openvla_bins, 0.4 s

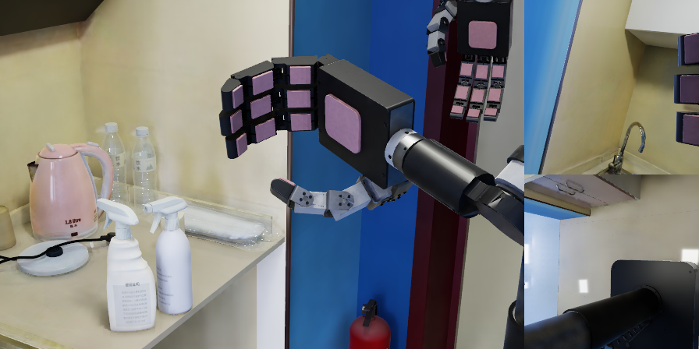R 393 -207 1527, -71 53 46, 59 81 -2, 100, tips -34 87 165, 24 194 215, 20 221 190, 20 239 159. L -2 -11 879, -53 54 65, 68 73 -5, 61, tips -25 -97 158, -22 -159 171, -29 -182 148, -28 -200 120. Base. Camera 757, 0 -94 -34

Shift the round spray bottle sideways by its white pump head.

118 144 124 132 115 149 218 128 128 128 128 128 128 128 128 128 128 128 128 136 128 144 129 132 121 125 128 128 128 128 128 128 128 128 128 128 128 128 128 128 128
